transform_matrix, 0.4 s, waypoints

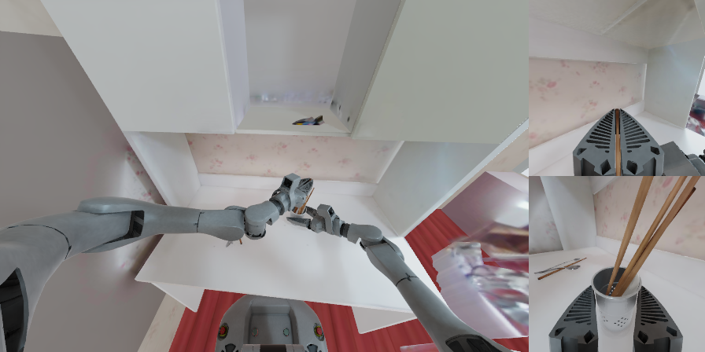R 546 -131 56, 63 68 -37, 73 -68 0, 100. L 552 -171 268, 72 -67 -17, -68 -73 0, 7. Base. Camera 54 23 699, 78 1 -62, 0 -100 -1
right matrix: 0.248 0.734 0.633 0.546 0.275 -0.680 0.680 -0.131 0.929 0.005 -0.370 0.056; gripper: 0.100
left matrix: 0.124 -0.679 0.724 0.552 -0.115 -0.734 -0.669 -0.171 0.986 0.000 -0.169 0.268; gripper: 0.007
base: 0.000 0.000 0.000

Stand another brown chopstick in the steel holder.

right matrix: 0.249 0.734 0.632 0.546 0.275 -0.679 0.681 -0.131 0.929 0.004 -0.371 0.056; gripper: 0.095
left matrix: 0.126 -0.679 0.723 0.551 -0.117 -0.734 -0.669 -0.170 0.985 0.000 -0.172 0.254; gripper: 0.002
